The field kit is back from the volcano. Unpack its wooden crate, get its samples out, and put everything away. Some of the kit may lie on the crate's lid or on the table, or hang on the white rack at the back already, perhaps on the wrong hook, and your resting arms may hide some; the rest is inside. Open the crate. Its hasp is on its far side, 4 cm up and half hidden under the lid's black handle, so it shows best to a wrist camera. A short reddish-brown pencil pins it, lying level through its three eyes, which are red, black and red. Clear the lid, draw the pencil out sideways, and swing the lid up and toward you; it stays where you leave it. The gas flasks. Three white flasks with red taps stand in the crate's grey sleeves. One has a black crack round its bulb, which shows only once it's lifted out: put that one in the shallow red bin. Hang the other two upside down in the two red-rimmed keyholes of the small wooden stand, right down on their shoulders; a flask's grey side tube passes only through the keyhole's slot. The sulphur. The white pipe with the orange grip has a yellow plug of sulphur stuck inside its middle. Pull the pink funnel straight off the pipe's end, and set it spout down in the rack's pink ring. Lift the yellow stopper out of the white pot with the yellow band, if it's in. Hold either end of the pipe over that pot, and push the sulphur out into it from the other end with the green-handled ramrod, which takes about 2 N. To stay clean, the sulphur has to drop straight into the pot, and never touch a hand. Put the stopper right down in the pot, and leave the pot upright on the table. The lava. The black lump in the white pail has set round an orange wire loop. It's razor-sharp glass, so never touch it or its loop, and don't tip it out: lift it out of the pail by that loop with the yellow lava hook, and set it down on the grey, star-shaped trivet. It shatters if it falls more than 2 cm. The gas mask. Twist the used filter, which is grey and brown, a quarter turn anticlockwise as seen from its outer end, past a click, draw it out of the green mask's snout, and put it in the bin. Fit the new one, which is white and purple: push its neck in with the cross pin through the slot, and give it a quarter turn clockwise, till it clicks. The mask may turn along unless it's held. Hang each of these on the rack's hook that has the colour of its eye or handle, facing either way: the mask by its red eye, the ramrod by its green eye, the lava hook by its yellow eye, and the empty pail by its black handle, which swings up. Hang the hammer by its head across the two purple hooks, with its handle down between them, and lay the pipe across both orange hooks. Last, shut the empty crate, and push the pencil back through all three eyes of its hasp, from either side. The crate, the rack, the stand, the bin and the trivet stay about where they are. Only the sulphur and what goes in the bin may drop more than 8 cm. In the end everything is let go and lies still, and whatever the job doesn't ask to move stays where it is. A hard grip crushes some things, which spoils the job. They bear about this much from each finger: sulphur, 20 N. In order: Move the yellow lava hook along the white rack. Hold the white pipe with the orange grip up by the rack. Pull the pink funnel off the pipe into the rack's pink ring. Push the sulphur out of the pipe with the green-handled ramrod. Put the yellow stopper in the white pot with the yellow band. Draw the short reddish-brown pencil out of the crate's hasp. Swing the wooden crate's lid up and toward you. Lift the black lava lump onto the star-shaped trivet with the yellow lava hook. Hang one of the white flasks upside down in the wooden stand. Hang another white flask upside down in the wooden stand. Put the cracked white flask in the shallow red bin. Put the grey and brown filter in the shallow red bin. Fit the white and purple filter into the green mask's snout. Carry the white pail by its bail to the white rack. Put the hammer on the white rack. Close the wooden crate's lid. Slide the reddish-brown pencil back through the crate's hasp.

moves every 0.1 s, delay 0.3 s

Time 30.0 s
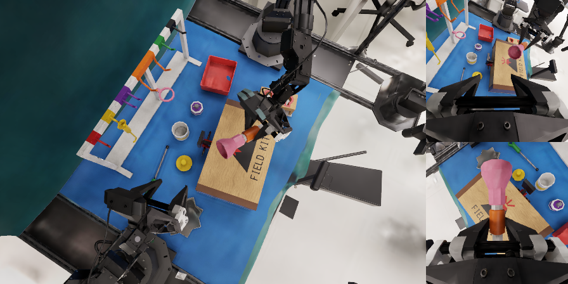C575 R530674303460581458447517583031 L480654268538554575592467478068

R501488497490517502490 L518484520494488485500
R501488496490517502490 L518484520494488484500
R500489496491517502490 L518484520493488484500
R500491496491517502490 L518484520493488484500
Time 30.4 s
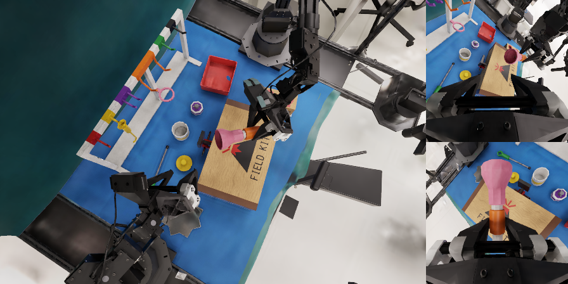C575 R529670302452577458465527590031 L485652275536555575586450496068

R500492496492517502490 L517484520493488484500
R500493496492517502490 L517483520493488484500
R500492496492517502490 L516483520493488484500
R501492496492517502490 L515484520493487484500
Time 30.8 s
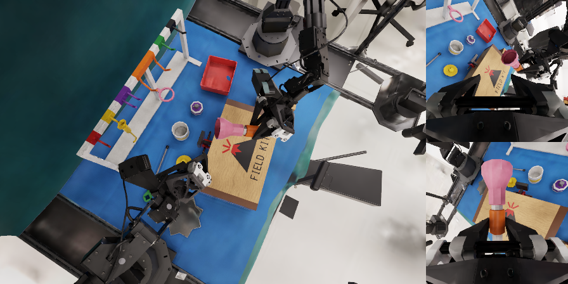C575 R529664301441570460489543590031 L492650283534557575572433518068

R501497496496511502490 L515483520493487484500
R501501498499504503490 L514483520493487485500
R500504499502501503490 L514491524495490488500
R501505499 L514499528497493491500
